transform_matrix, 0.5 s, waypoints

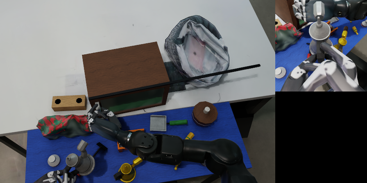R 505 134 154, 75 15 -65, -19 98 2, 24, tips -74 89 151, -80 135 161, -83 101 130, -110 121 131, -97 103 84. L 291 214 213, 55 -58 -61, -65 -75 12, 12, tips 65 102 153, 68 139 158, 74 111 130, 101 133 132, 88 112 84. Camera 140 38 957, 46 -5 -89, -11 -99 0
right matrix: -0.637 -0.187 0.748 0.505 -0.107 0.982 0.154 0.134 -0.764 0.018 -0.645 0.154; gripper: 0.024; thumb: -0.074 0.089 0.151; index: -0.080 0.135 0.161; middle: -0.083 0.101 0.130; ring: -0.110 0.121 0.131; little: -0.097 0.103 0.084
left matrix: 0.523 -0.653 0.548 0.291 -0.329 -0.748 -0.577 0.214 0.786 0.121 -0.606 0.213; gripper: 0.012; thumb: 0.065 0.102 0.153; index: 0.068 0.139 0.158; middle: 0.074 0.111 0.130; ring: 0.101 0.133 0.132; little: 0.088 0.112 0.084

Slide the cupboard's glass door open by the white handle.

right matrix: -0.633 -0.185 0.752 0.520 -0.104 0.983 0.154 0.135 -0.767 0.019 -0.641 0.137; gripper: 0.026; thumb: -0.074 0.090 0.151
left matrix: 0.523 -0.653 0.548 0.291 -0.328 -0.748 -0.577 0.214 0.786 0.122 -0.605 0.213; gripper: 0.000; index: 0.068 0.139 0.157
